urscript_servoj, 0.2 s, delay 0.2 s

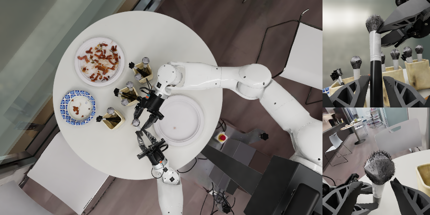R joints -31 -61 22 -57 58 17 57, 533 40 193, 7 95 -32, 92 -19 -34, 38. L joints 49 -50 5 -79 -32 -45 42, 515 66 133, 86 -47 21, -43 -88 -19, 17. Camera 457 -30 1112, 3 -5 -100, -87 -49 0
servoj([-0.5360, -1.0643, 0.3881, -0.9991, 1.0178, 0.2994, 1.0014]) # right
rq_move(119) # right
servoj([0.8507, -0.8719, 0.0920, -1.3802, -0.5527, -0.7867, 0.7314]) # left
rq_move(195) # left

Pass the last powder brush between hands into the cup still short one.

servoj([-0.5357, -1.0783, 0.3853, -0.9806, 1.0153, 0.2912, 1.0034]) # right
rq_move(255) # right
servoj([0.8815, -0.8720, 0.0462, -1.3795, -0.5427, -0.7784, 0.7063]) # left
rq_move(255) # left
